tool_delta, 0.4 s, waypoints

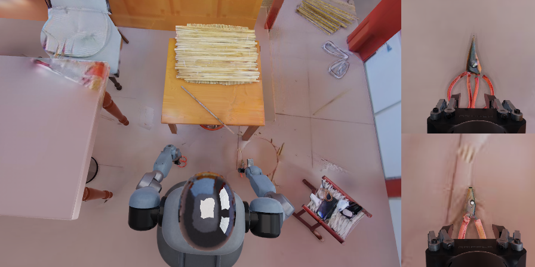R 342 1674 224, 0 98 21, 100 -1 4, 71. L -155 1676 292, 14 99 -2, 10 0 100, 45. Camera 1706, 0 96 29, 100 0 0

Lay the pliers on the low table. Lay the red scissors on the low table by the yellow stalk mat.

R496499516500500500501 L502499516500500500499
